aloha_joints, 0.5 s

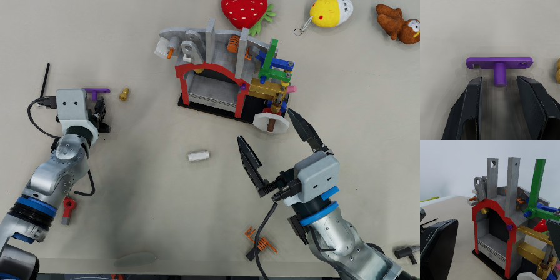R joints -8 -80 33 -40 55 -26 -17, 276 -124 199, 87 48 12, 48 -88 4, 81. L joints -26 46 -19 12 -51 20 22, 419 199 11, 90 1 -44, 1 -100 0, 30. Camera 80 -42 663, 36 0 -93, 0 -100 0
[-0.462, 0.805, -0.340, 0.202, -0.896, 0.347, 0.389, 0.37, -0.140, -1.388, 0.583, -0.700, 0.954, -0.454, -0.291, 0.98]

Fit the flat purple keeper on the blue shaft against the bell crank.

[-0.483, 0.791, -0.350, 0.258, -0.875, 0.320, 0.360, 0.00, -0.140, -1.388, 0.583, -0.700, 0.954, -0.454, -0.291, 1.00]
